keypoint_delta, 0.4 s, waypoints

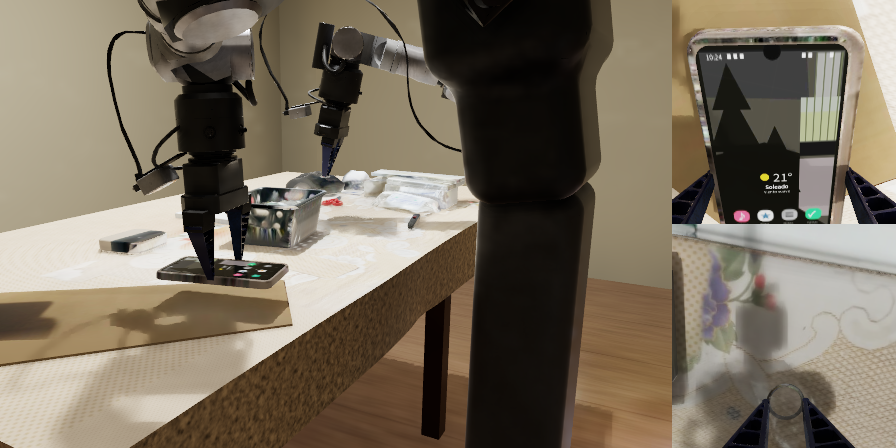R -23 185 1340, -25 97 6, 26 0 97, 23. L -156 237 788, 0 100 0, 27 0 96, 84. Camera 294, 0 22 97, 100 0 0

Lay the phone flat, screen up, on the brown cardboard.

R434488388502499507497499491 L407505415462500480537500521
